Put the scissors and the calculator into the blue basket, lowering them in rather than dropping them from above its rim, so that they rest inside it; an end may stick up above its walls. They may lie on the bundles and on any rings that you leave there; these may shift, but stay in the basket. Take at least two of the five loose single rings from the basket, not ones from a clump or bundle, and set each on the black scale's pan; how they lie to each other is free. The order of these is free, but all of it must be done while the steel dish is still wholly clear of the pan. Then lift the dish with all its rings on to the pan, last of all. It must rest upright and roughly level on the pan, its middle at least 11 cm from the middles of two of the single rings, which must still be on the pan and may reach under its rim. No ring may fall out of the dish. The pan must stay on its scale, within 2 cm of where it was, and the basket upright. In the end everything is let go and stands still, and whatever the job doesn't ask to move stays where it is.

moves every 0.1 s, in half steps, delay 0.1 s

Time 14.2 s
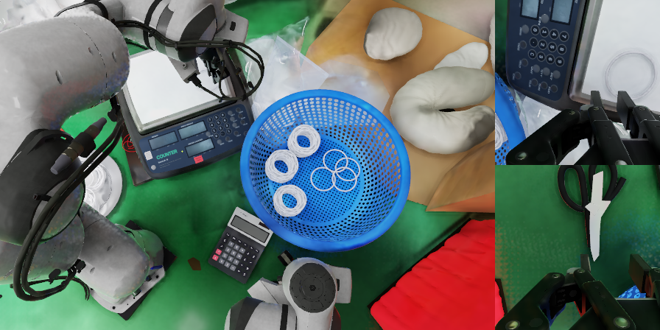C572 R531730252509599507437500578046e517599151 L478704375500600500447500585023e428591277

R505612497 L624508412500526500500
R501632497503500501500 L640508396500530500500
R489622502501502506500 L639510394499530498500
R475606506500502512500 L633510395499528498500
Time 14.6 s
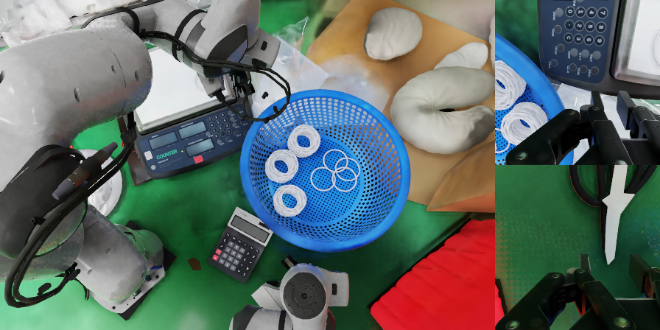C572 R537742250517598509436504577046e517596165 L496705363499600500459500591023e431591276

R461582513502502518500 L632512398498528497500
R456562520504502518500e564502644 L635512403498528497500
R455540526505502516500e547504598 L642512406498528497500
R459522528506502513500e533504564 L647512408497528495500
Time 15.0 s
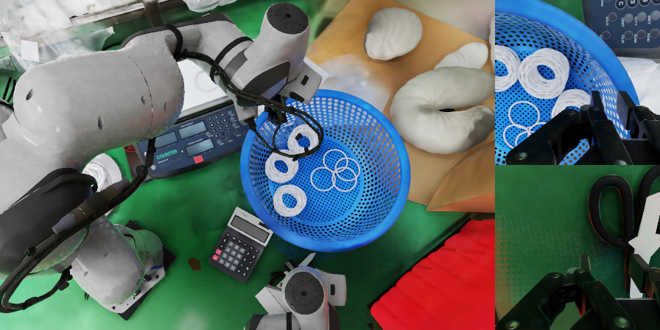C572 R538755249516599506436506577046e523595188 L516705347498600501475499597023e434591274

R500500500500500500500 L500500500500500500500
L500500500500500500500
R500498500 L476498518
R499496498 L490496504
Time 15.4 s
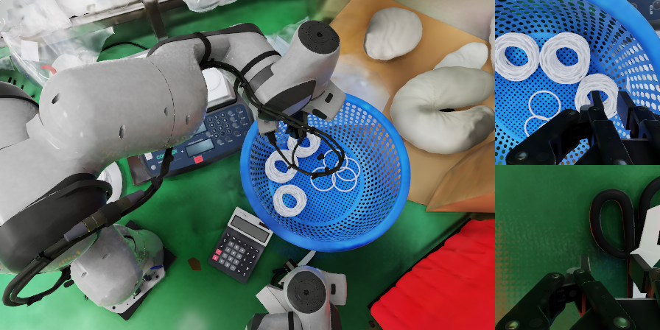C572 R538755249515599506436505577047e524595191 L524706341498600501480499598023e438592275

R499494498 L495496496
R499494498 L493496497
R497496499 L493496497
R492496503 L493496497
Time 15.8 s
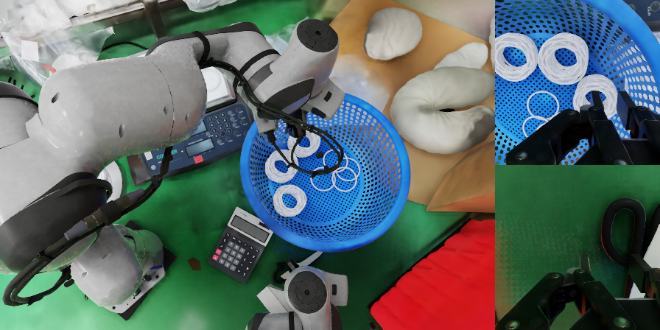C572 R539755248516599505437506577047e524595190 L524706341498600501480499598023e438592276

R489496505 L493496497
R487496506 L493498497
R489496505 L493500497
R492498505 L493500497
